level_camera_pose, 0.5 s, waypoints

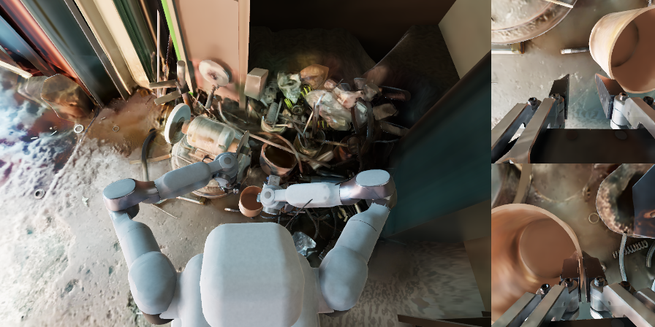R 114 1318 380, -2 97 24, 98 7 -20, 5. L -44 1249 393, 4 100 -3, 98 -4 -22, 29. Camera 1503, 2 92 40, 100 -2 0
R529829345498597524598507480005 L489812348504600497598496478029

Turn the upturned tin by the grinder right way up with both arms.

R535838363509597521593500463000 L469809345508600506585496447030
